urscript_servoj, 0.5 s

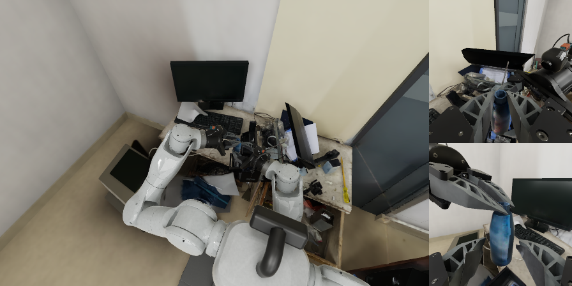R joints -76 -100 64 -112 -14 45 48, 407 199 271, 37 91 -21, 93 -38 0, 52. L joints 95 -37 -117 -122 -45 47 -51, 408 209 326, 59 -73 -34, -78 -63 0, 17. Camera -104 84 1028, 53 24 -81, 42 -91 0
servoj([-1.3218, -1.7458, 1.1155, -1.9533, -0.2397, 0.7879, 0.8434]) # right
rq_move(87) # right
servoj([1.6631, -0.6443, -2.0473, -2.1264, -0.7829, 0.8171, -0.8919]) # left
rq_move(201) # left

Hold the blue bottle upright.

servoj([-1.3202, -1.7406, 1.1131, -1.9531, -0.2311, 0.7879, 0.8386]) # right
rq_move(88) # right
servoj([1.6927, -0.6114, -2.0439, -2.1581, -0.8562, 0.8095, -0.8173]) # left
rq_move(255) # left
